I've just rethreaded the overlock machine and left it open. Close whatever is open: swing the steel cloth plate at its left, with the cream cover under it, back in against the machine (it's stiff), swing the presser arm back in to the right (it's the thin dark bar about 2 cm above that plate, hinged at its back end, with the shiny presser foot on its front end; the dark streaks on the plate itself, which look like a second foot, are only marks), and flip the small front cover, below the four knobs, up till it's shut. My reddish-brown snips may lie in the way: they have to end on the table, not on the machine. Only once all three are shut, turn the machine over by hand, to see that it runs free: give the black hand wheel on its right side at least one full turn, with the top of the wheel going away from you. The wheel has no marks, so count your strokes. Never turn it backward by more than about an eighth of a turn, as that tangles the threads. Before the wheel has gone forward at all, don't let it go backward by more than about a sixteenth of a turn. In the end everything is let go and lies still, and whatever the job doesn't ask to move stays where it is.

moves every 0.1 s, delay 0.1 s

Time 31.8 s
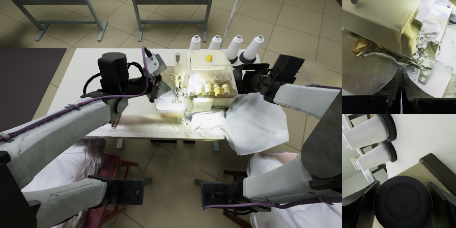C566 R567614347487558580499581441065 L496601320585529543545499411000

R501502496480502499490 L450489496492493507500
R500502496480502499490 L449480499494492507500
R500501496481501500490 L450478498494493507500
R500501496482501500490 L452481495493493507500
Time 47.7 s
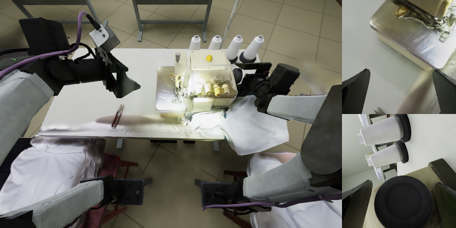C566 R567613347489541590498591458087 L466585321575542551557496418086

R499502499496500500460
R500503499491500500460
R500502499487500500460
R500504498480500501460
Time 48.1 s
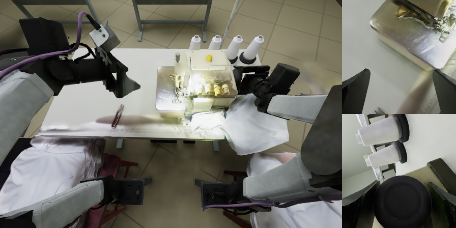C566 R567613347489545589498589454065 L466585321575542551557496418086

R500505497476500501460
R500505496473500501490
R500505495472500500490
R500505495471501500490
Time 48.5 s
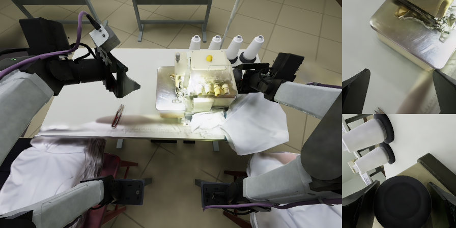C566 R567614347490562578499578437065 L466585321575542551557496418086

R500505495471500501490
R500505494471500501490
R500504494471500502490
R500504493472500502490
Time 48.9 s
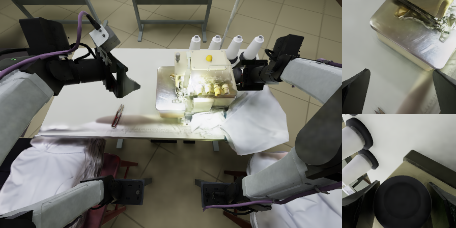C566 R567616346491582556499557418065 L466585321575542551557496418086

R500503493472500502490
R500503493473500502490
R500502493473500502490
R500502493475500502490
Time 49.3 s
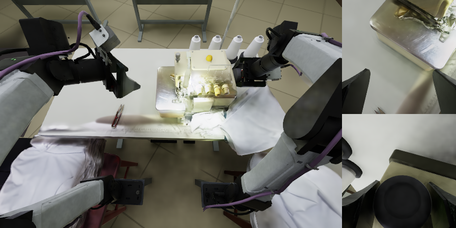C566 R567617345491595531499531405065 L466585321575542551557496418086

R500501493476501502490
R500501494481501502490
R500500495486501502490
R500500497492501502490
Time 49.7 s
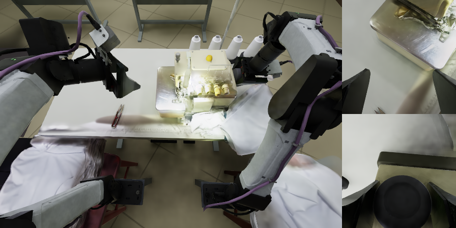C566 R567617343491599507499507400065 L466585321575542551557496418086

R500500498495501502490
R500500499496501502490
R500500499497501502490
R500500500497501502490
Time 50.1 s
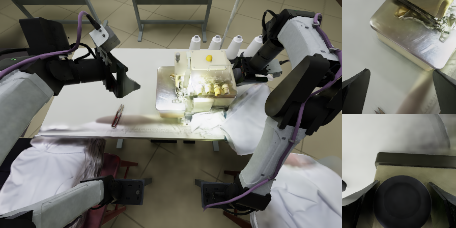C566 R567617343491599505499505400065 L466585321575542551557496418086

hold
hold
R498500500
R498500500
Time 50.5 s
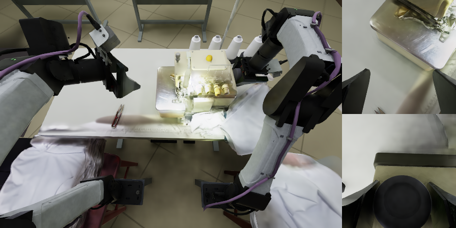C566 R567617343491600502499502400065 L466585321575542551557496418086

R509499502503500501523
R520498503505500501523
R525498504510500501521
R527500499512499500500
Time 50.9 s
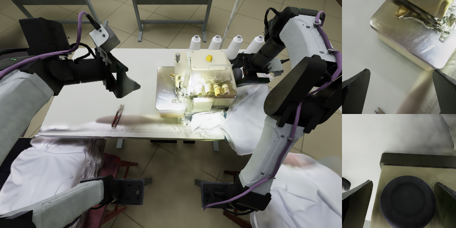C566 R571616346490599509497509400087 L466585321575542551557496418086

R517500496515497500500
R509493499521496499500
R505487504526496498500
R505485508530496497500
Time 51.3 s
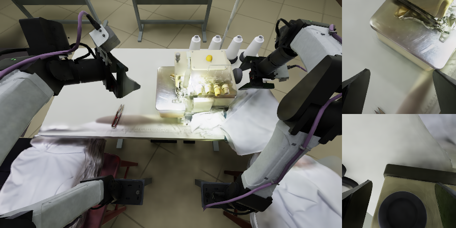C566 R575618343487597522495522403087 L466585321575542551557496418086

R507487510531497497500
R508489510531497496500
R508489510531497496500
R507488510532497496500
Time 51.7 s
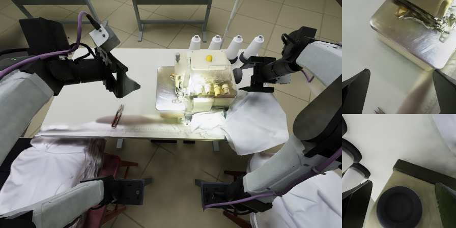C566 R576617344488589544495544410087 L466585321575542551557496418086

R504485510533498496500
R501484509534498496500
R498482510534498496500
R497479510535499496500
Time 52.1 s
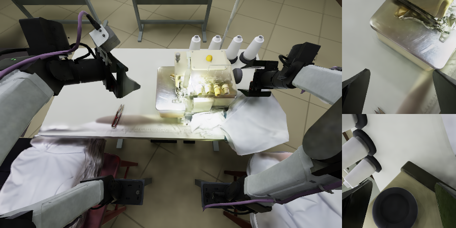C566 R576617344487574566496566425087 L466585321575542551557496418086

R498478510533500496500
R498477508532500496500
R499476507527500496500
R498476505523500496500
